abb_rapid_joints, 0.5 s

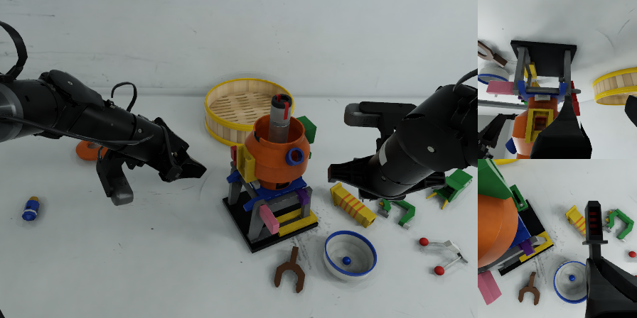R joints 25 93 -65 -20 45 43, 363 -181 137, 45 -4 -89, -8 -100 1, 10. L joints -10 108 -77 -53 44 -97, 433 97 133, 35 -61 -71, 86 51 -1, 63. Camera 14 19 515, 74 -1 -67, 0 -100 1
T_ROB_R: MoveAbsJ [25.0,92.6,-65.0,-20.1,44.6,42.8], vmax, fine, tool0;
T_ROB_R: g_MoveTo 9.7;
T_ROB_L: MoveAbsJ [-9.6,108.5,-77.3,-53.0,44.0,-97.3], vmax, fine, tool0;
T_ROB_L: g_MoveTo 62.6;

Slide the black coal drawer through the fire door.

T_ROB_R: MoveAbsJ [32.9,82.7,-50.3,-18.5,35.7,34.8], vmax, fine, tool0;
T_ROB_R: g_MoveTo 0.0;
T_ROB_L: g_MoveTo 62.7;
